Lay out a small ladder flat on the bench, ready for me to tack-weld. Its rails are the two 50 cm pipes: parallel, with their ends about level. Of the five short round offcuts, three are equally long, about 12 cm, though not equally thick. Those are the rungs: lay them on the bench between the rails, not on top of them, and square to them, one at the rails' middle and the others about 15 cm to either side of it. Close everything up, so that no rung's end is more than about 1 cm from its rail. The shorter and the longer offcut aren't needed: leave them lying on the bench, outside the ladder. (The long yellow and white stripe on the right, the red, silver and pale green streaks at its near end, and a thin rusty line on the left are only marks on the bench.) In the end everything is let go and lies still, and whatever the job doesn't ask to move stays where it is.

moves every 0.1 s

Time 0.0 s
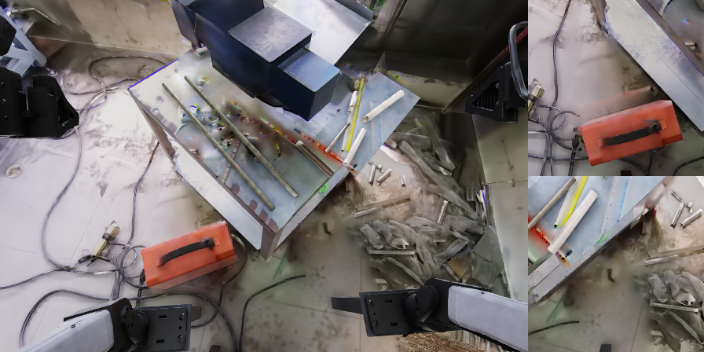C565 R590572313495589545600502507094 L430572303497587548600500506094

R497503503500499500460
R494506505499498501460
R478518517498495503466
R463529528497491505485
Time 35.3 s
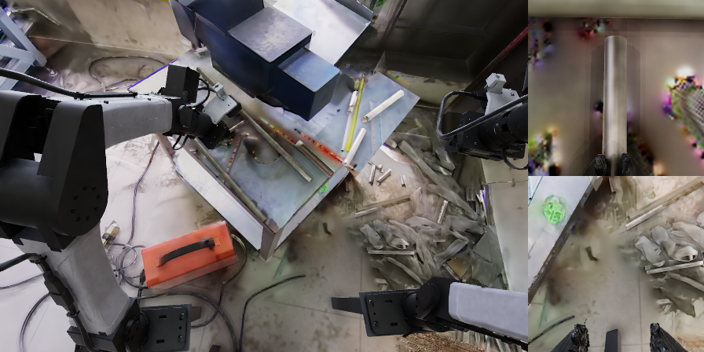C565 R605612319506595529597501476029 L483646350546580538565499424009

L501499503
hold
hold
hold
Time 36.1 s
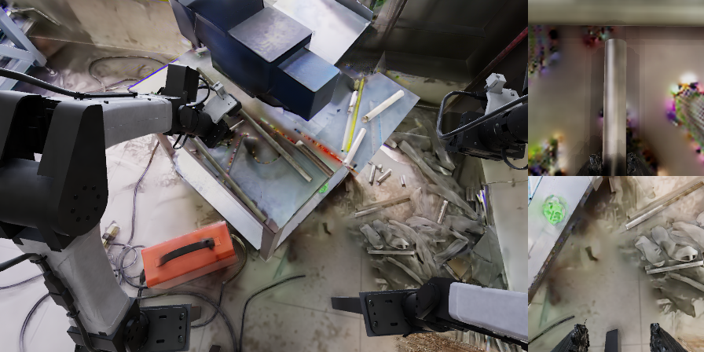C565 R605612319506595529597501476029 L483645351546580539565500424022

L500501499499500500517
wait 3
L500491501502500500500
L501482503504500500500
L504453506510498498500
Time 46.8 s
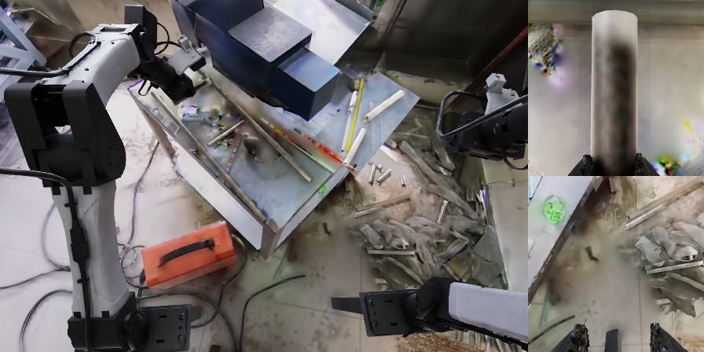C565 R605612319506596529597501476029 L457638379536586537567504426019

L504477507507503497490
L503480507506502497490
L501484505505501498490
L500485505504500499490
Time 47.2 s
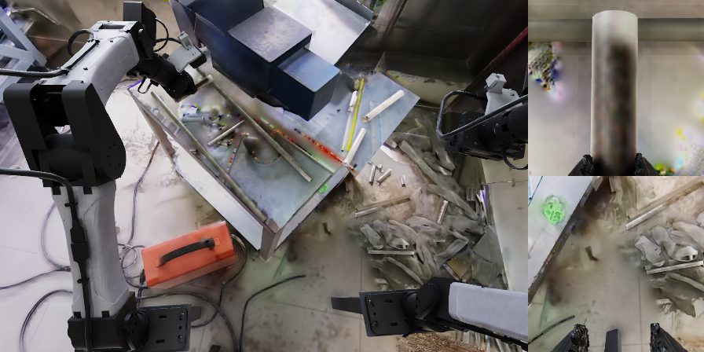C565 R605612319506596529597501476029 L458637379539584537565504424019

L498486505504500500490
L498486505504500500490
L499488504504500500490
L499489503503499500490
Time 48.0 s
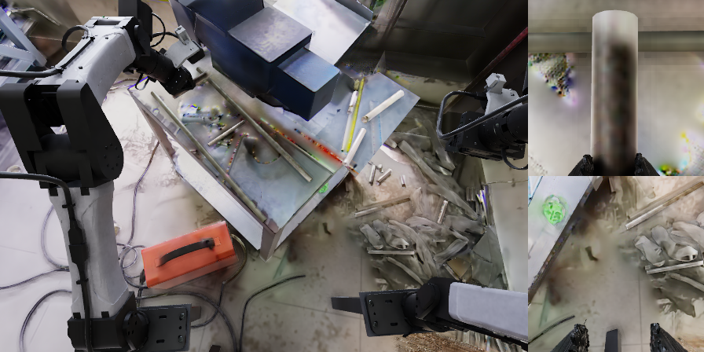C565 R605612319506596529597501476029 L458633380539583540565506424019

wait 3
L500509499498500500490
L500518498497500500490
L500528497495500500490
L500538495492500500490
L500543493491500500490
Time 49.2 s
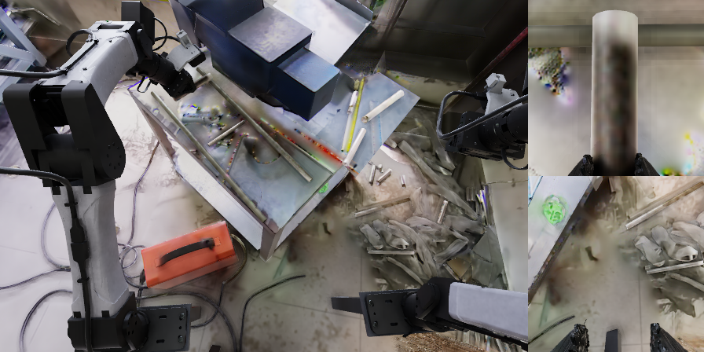C565 R605612319506596529597501476029 L458636380539584539565505424019

L500538493492500500490
L500536493492500500490
L500536493492499500490
L500536493492499500490
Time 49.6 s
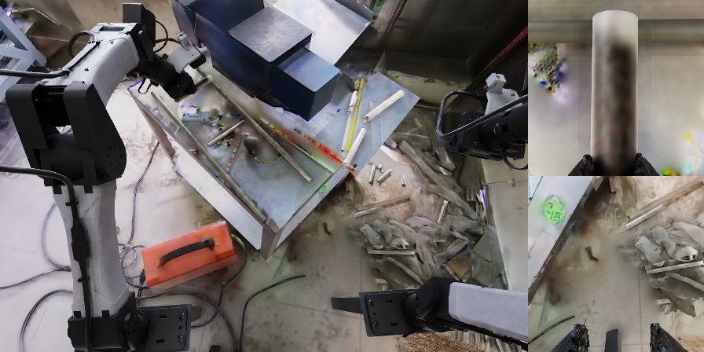C565 R605612319506596529597501476029 L458639380539584537565504424019

L500533494493500500490
L500524495494500500490
L500512496497499500490
hold
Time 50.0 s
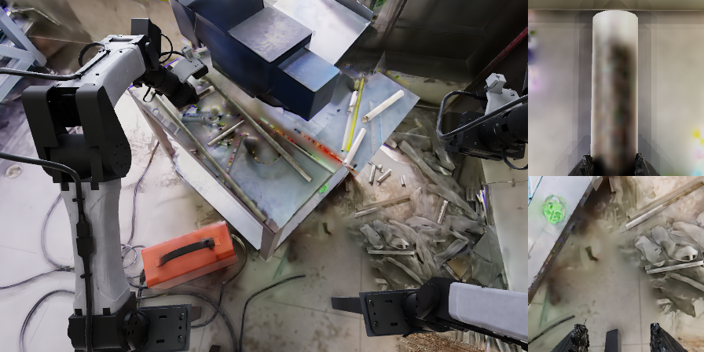C565 R605612319506596529597501476029 L458646379539586533565499424019

L500498499
L500498499
L500499499
hold
L500499499
L500498499
L499498499
L499499499
L499499499
L499499498500500501522
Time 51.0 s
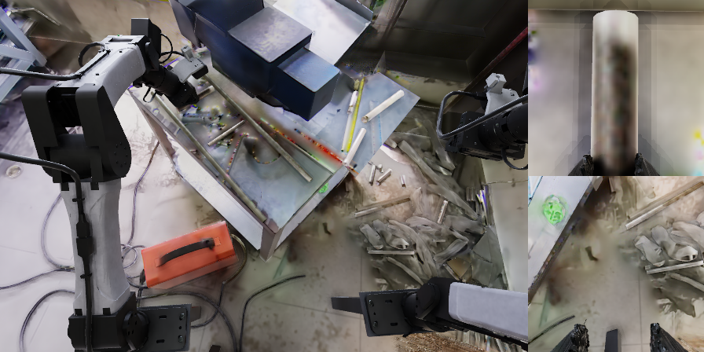C565 R605612319506596529597501476029 L458646379539586533565499424020

L499499498500500501522
L499498499500500501518
L499496501
L499496501
L499496501
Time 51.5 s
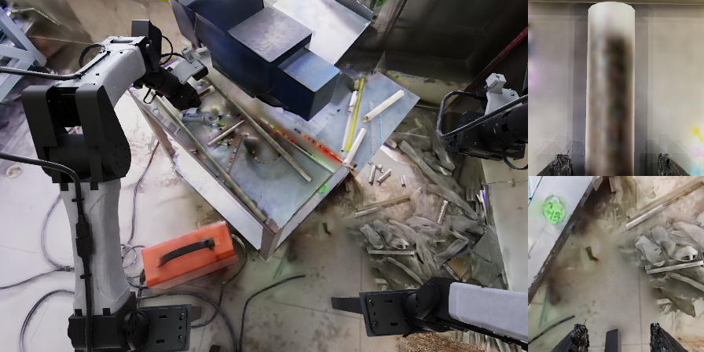C565 R605612319506596529597501476029 L458647378539586533565499424039

R497501502500501500515 L499487503502500500500
R495502504500501501515 L500478504504500500500
R482508515502504504507 L500450507510500500500
R469513525503506507500 L501422509515501500500
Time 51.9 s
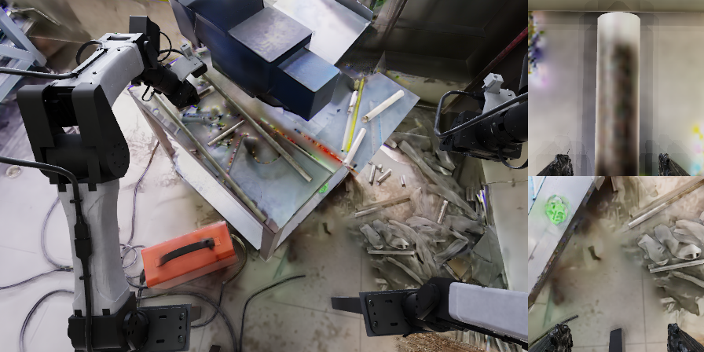C565 R602613320505596528597502474043 L457641379538585536566503425039

R452519540506510509500 L498405500518497501500
R444521549508514510500 L496403490517494502500
R440521554510518508500 L488433466508483504500
R440520556511521506500 L480461454501474505500
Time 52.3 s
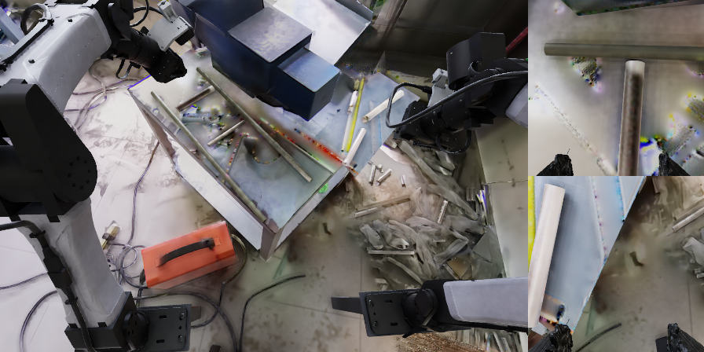C565 R583622332499596529594511468043 L455613372531581551572515432039

R450515554511522503500 L473489439492466504500
R460508553512522500500 L470498436489461503500
R477499543511519499500 L468500433487458501500
R489495532510514498500 L467498429486457499500
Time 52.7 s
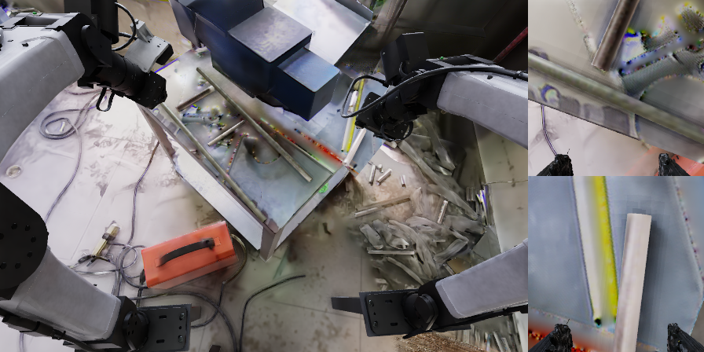C565 R568628343502594533589513456043 L446611349510587548591511460039

R499493520508510498500 L467499425485457496500
R502493515506507498500 L466502420483457494500
R501494513505504498500 L466505426484461493500
R500494512505503498500 L469506433485466492500
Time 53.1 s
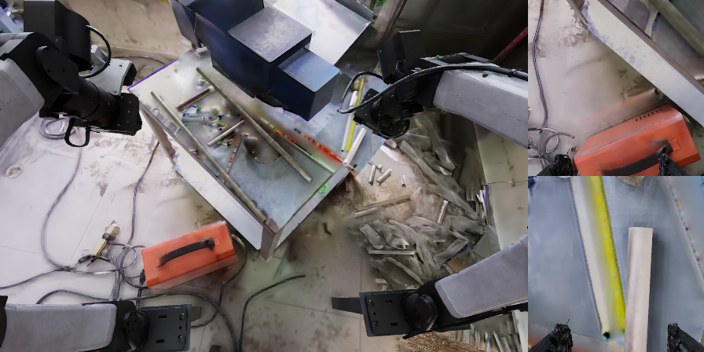C565 R569627344504594535586514451043 L437609326498592538600503497039

R499495512505502498500 L480507452488476494500
R499495512505502498500 L489507467491484496500
R499495510504501499500 L496507482493492497500
R500497507503501499500 L497506488495495498500
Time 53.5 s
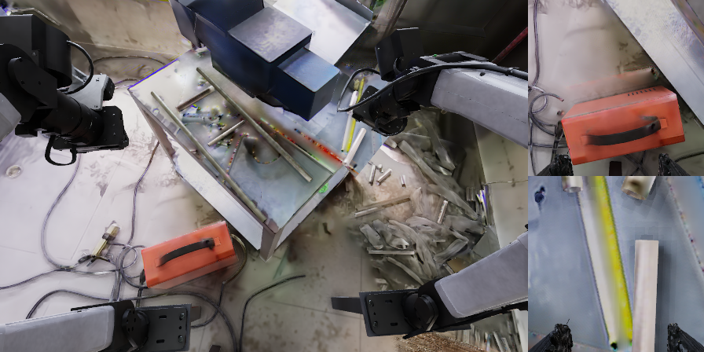C565 R569626346506592538585515450043 L433610318496595532599499513039

R500498504 L497505492496497499500
L498504493496498499500
L499504494496498500500
L499504494496499500500
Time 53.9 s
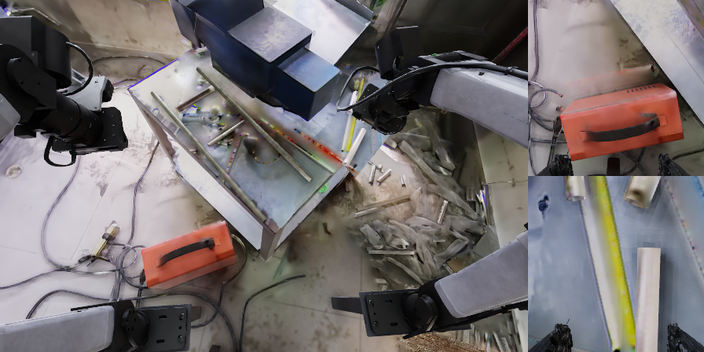C565 R569626347507592539585515450043 L433610317496595531599499514039

L498503496497499500500
L498503497
L498502499
hold
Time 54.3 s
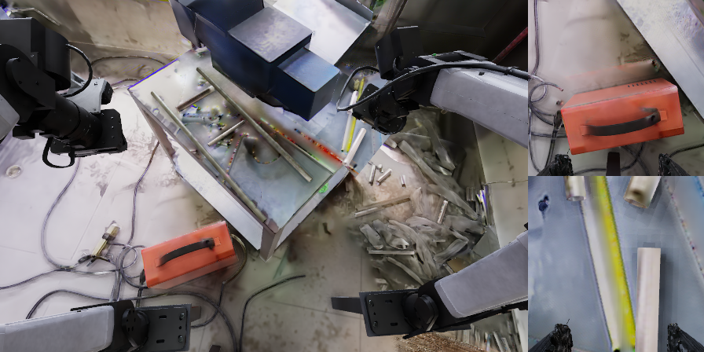C565 R569626347507592539585515450043 L433610316496596529599499515039

hold
hold
hold
hold
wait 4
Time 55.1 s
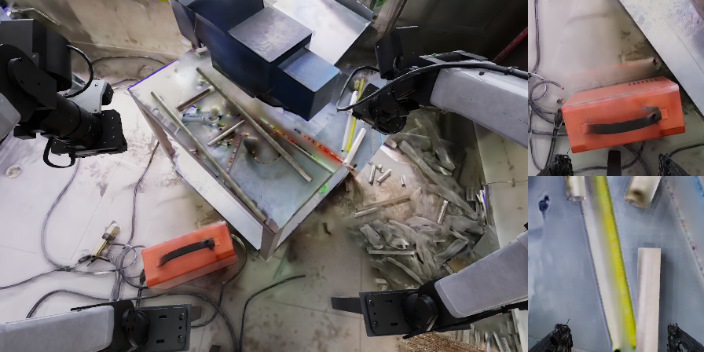C565 R569626347507592539585515450043 L433611316496596528599500515039

hold
hold
R500513498496500500500
R501524496493500499500
R501540493488500498500
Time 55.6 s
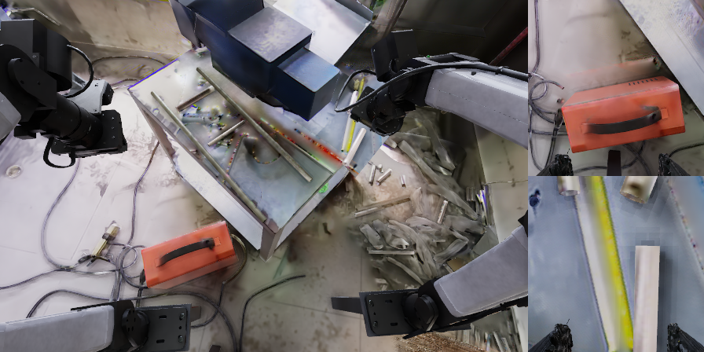C565 R569630347508593535585512449043 L433611316496596528599500515039

R502549490486500497500
R502545489487500498500
R502537489489500498500
R501523492493500499500
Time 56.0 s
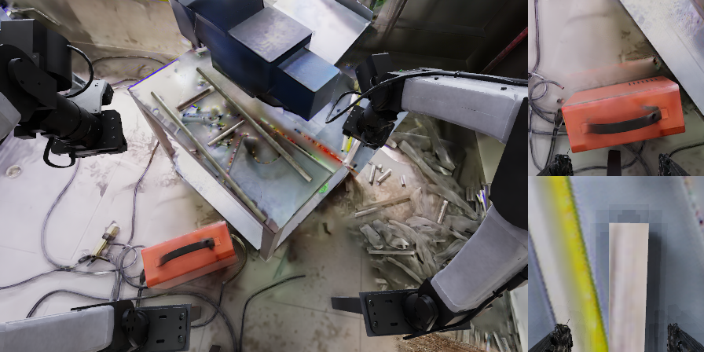C565 R569645344511597522586502448043 L433611316496596528599500515039

R501516494495500499500
R501509496
R500505497
R500502497
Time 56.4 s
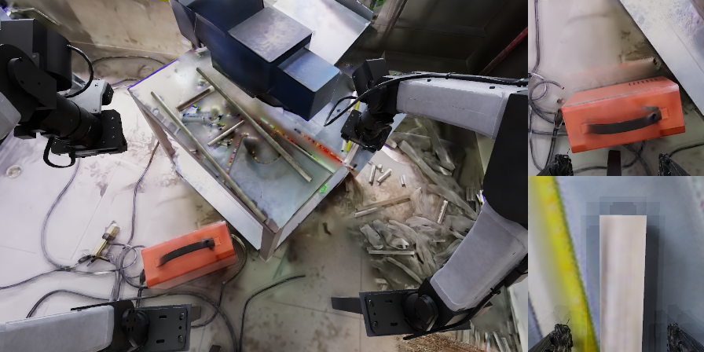C565 R569647343511597519586500448043 L433611316496596528599500515039

R500502498
R500502498
R501502498
R501502498
R501502498
R501502498
R500501498
R501501498
R501501498
R500501498
R501501498499500500460
R500501498499500500460
R500501498499500500479
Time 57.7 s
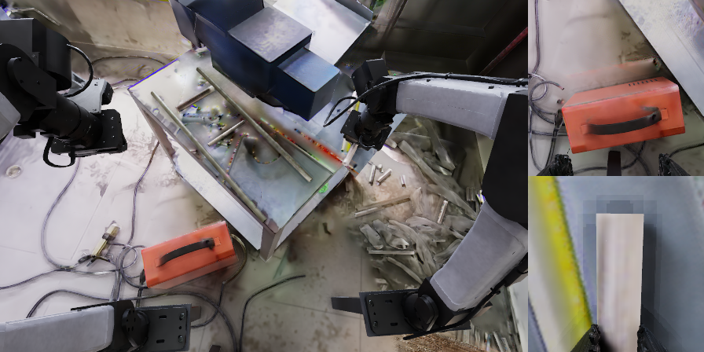C565 R569648343511598519586500448017 L433611316496596529599500515039

R500500498499500500484
R500501498499500500484
R500500498500500500484
R500492501502500501490
R499483504505500502490
R497455507512500503490
R495428511520500505490
R484422500522502507490
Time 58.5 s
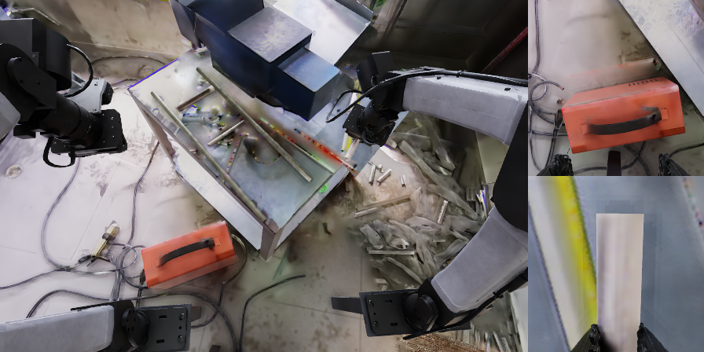C565 R569639345509596527585506448017 L433611316496596529599500515039

R474430486520504508490
R452460465511508509490
R438482454504511510490
R426492454499515510490
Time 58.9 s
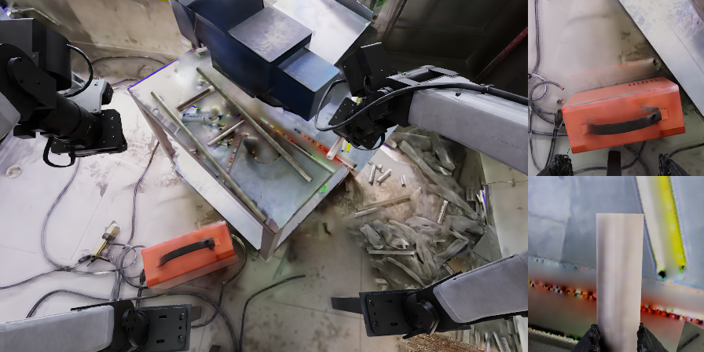C565 R550628335501593537583519448017 L433611316496596529599500515039

R423492458497518510490
R421494472495521507490
R416502486493523503490
R425515495491522498490
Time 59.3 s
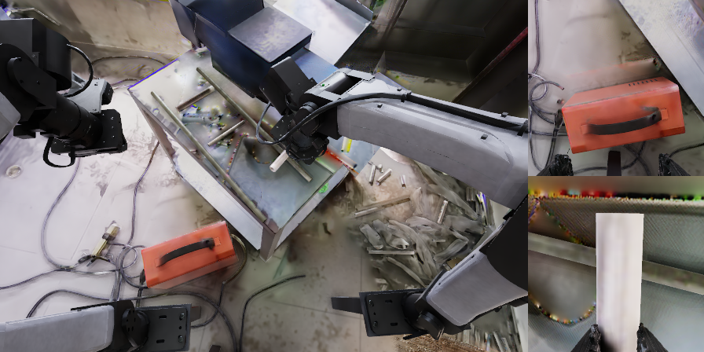C565 R518628327497595531575523438016 L433611316496596529599500515039

R438523496490521494490
R469516496492517493490
R491507497495513493490
R508497495497508494490
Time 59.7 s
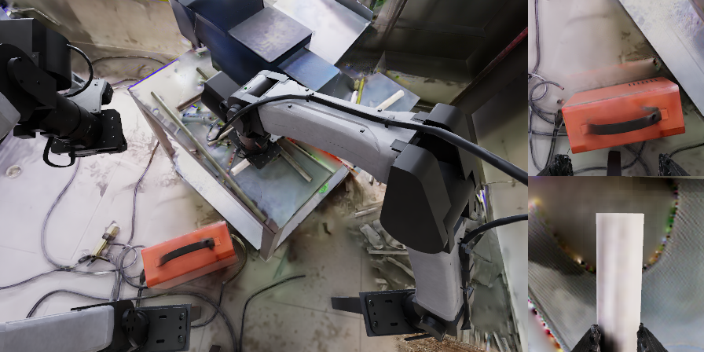C565 R502636327503597523567515427016 L433611316496596529599500515039

R510493497499505495490
R510494498500503496490
R510495499500503496490
R509495501500502496490
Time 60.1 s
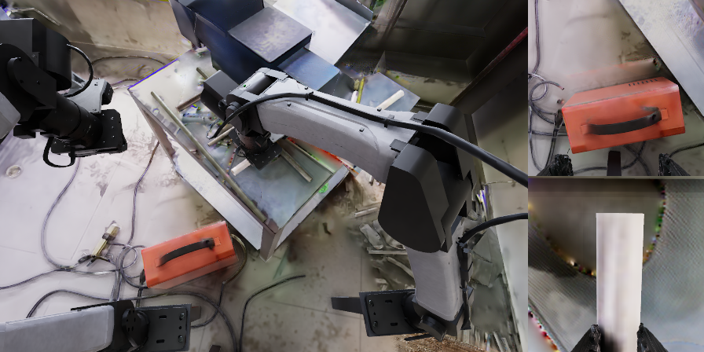C565 R503635326505597522565514425016 L433611316496596529599500515039

R509495501500502497490
R506496501
R505499500
R503499500
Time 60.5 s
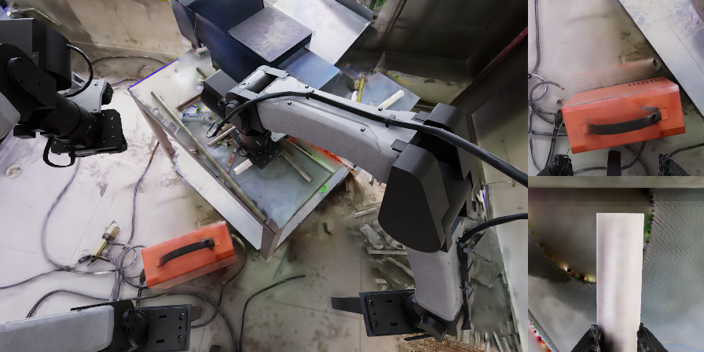C565 R504635326507597522565512425016 L433611316496596529599500515039

R501499501
hold
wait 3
R502508499499500498490
R505517497497500496490
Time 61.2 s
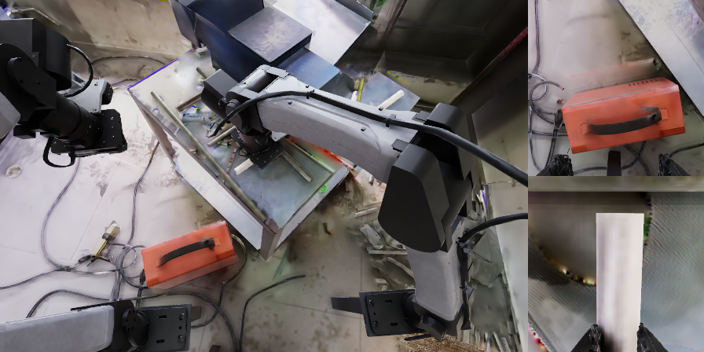C565 R505635326508597522565511425016 L433611316496596529599500515039

R508527495495500494490
R510535493493500493490
R510533492494500493490
R509529492494500494490
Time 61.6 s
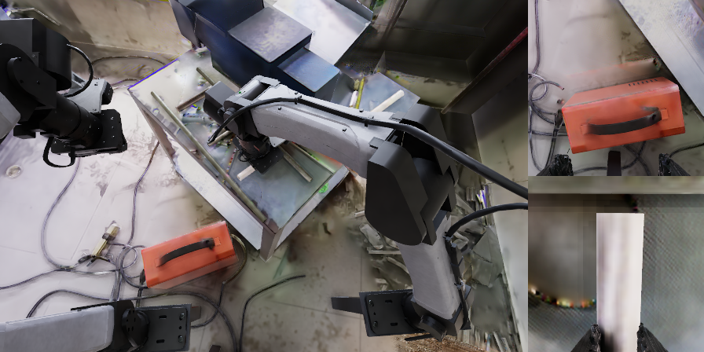C565 R506642325514598518565505424016 L433611316496596529599500515039

R507521493496500496490
R506517494496500496490
R505513494497500497490
R505511495498500498490
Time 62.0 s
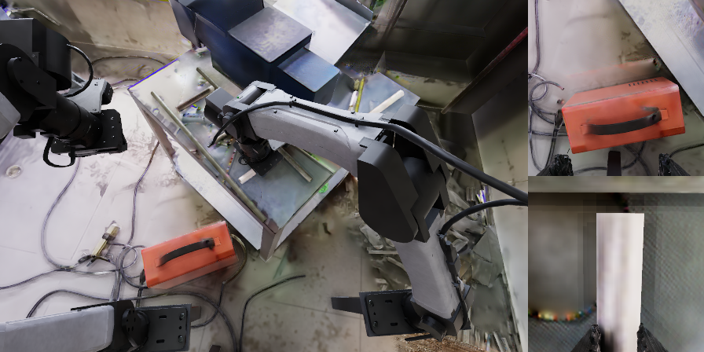C565 R507645325515598516565502424016 L433611316496596529599500515039

R504509495
R504508495
R504508495
R503507497
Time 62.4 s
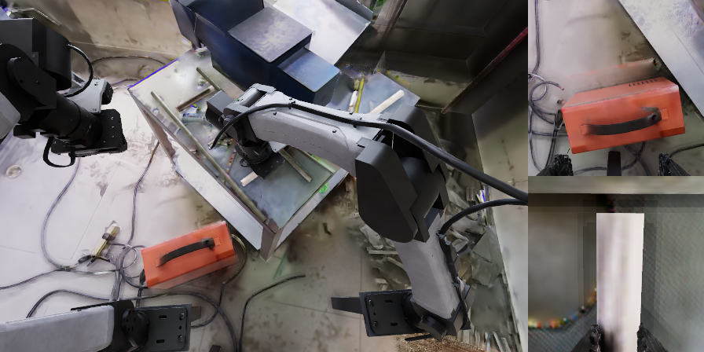C565 R508647324517597514565500424016 L433611316496596529599500515039

R500504499
R498501501
R498501501
hold
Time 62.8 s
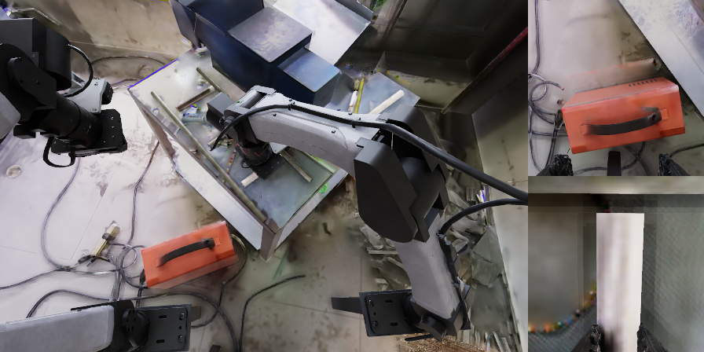C565 R508647324517597514565500424016 L433611316496596529599500515039

hold
hold
hold
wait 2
R500499499499500500522
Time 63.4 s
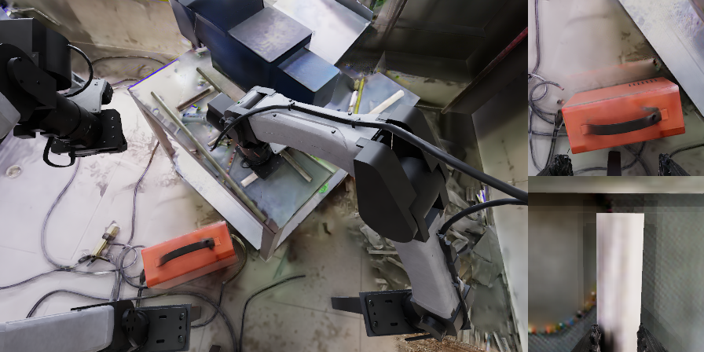C565 R508647324517597515565500424018 L433611316496596529599500515039

R499499499499500500522
R499499499499500500518
hold
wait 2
R498490501501499502500
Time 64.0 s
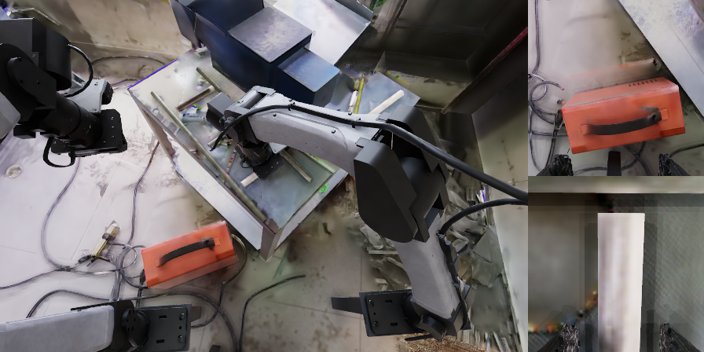C565 R508647324517597515565500424037 L433611316496596529599500515039

R497482502503499503500
R493454505507498508500
R488426508512496514500
R480414510516487515500
R474412509517477513500
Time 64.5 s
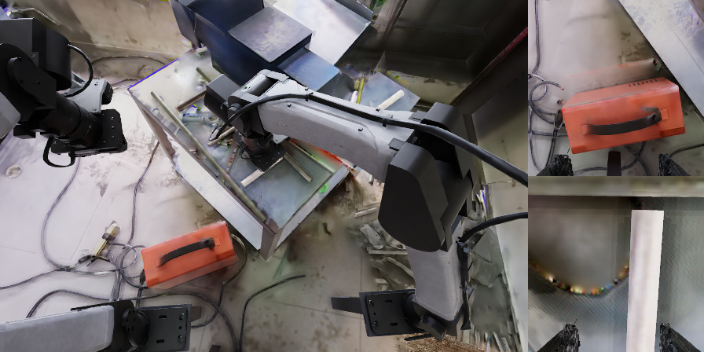C565 R506637326509597521565510425037 L433611316496596529599500515039

R468439509515464505491
R462466507514453498491
R458482507514446493495
R454486512516443493500
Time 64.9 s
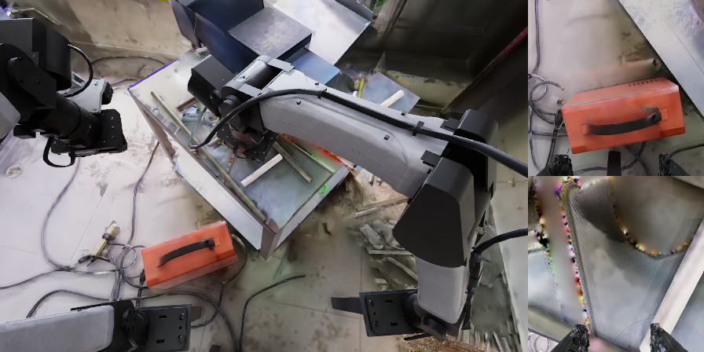C565 R496624326496595532590517461029 L433611316496596529599500515039

R450487516518441494500
R448492517518440494500
R447499516516440494500
R443501514515439495500
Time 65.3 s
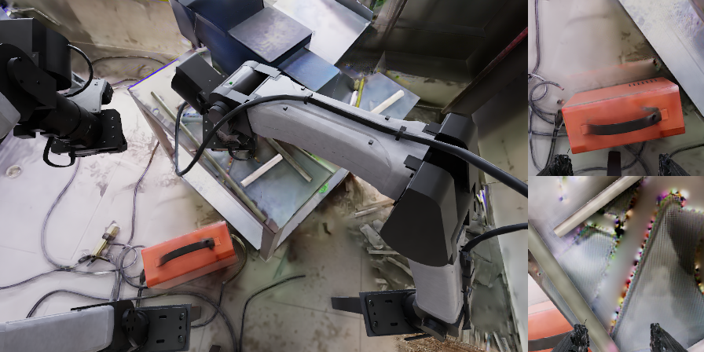C565 R486623328487592537599511508029 L433611316496596529599500515039

R446504511513444497500
R450505508511448499500
R460502505508461501500
R468498504507471503500
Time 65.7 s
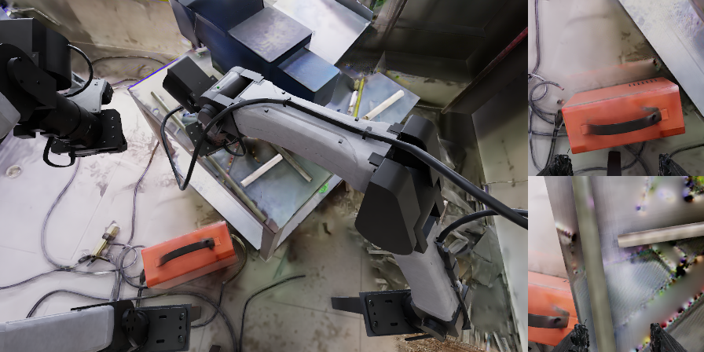C565 R476628330477592532585503552029 L433611316496596529599500515039

R476493504506482504500
R479491505505488506500
R481491506505492506500
R483493505504493506500
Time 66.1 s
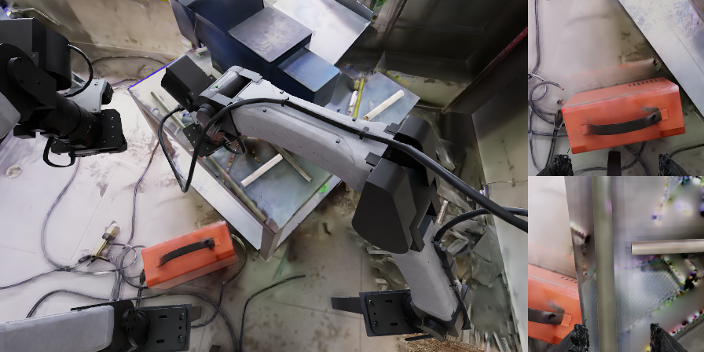C565 R474628330474591531579501562029 L433611316496596529599500515039

R483493505504494506500
R483493505504495506500
R485493505503496506500
R489494504503497505500
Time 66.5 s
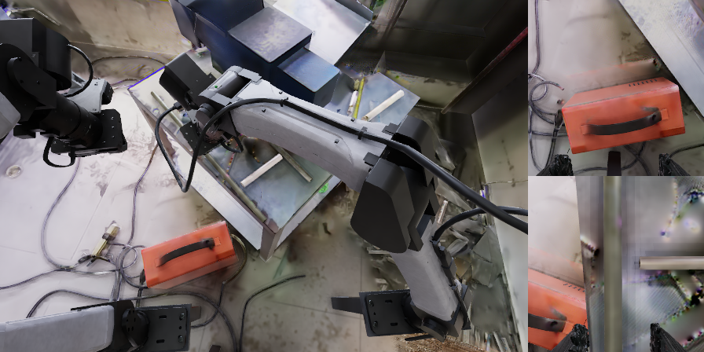C565 R471627331470590532576503564029 L433611316496596529599500515039

R493496502502498503500
R496498501
hold
hold
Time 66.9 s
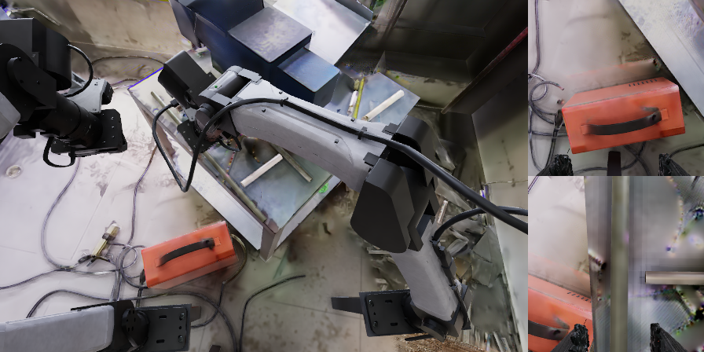C565 R470627331467589533575503566029 L433611316496596529599500515039

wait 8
R502512499498501498500
R503524498496501496500
R505541497494501493500
R506553496493501491500
R507550495493501491500
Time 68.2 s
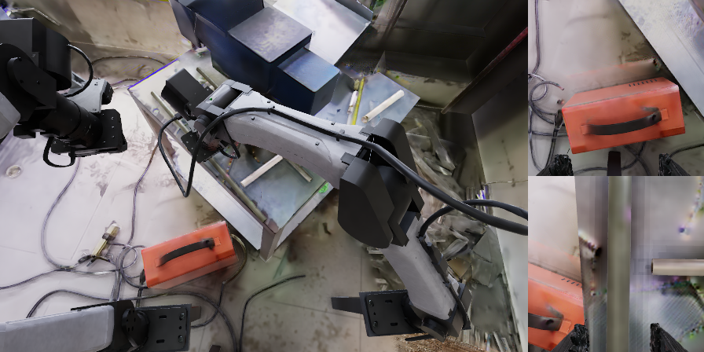C565 R471639331474592528575502566029 L433611316496596529599500515039

R507541495495501493500
R505524496497501496500
R503513497498501498500
R503509498
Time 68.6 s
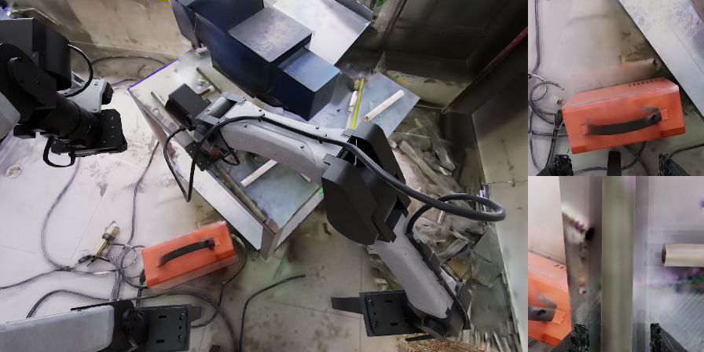C565 R471646330477594526575500566029 L433611316496596529599500515039

R503509498
R503509498
R503509498
R503509498
R503508498
R503506498
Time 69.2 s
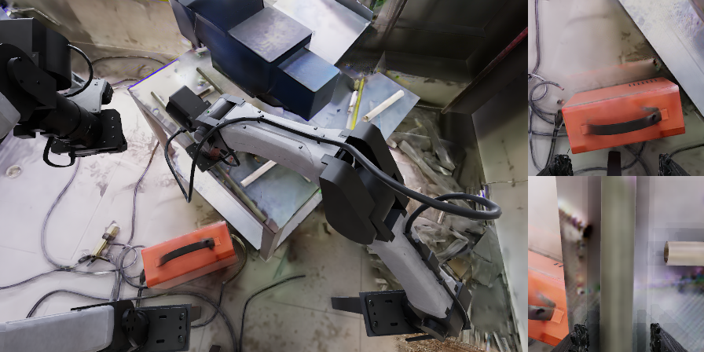C565 R472647329478594525575500566029 L433611316496596529599500515039

R503504499
R502502499
hold
hold
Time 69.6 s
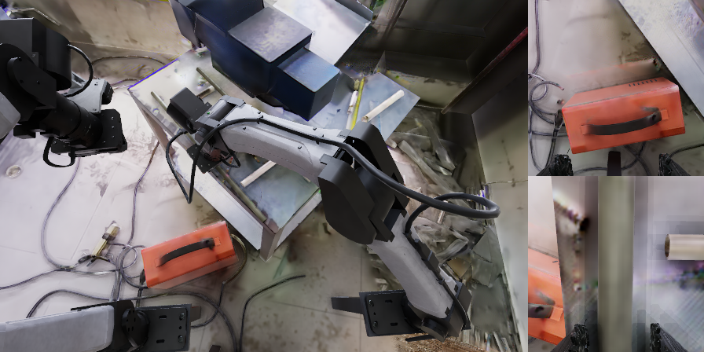C565 R472648329479595525576500565029 L433611316496596529599500515039

hold
R500500500500500500471
R501500500500500500471
R502500500500500499487
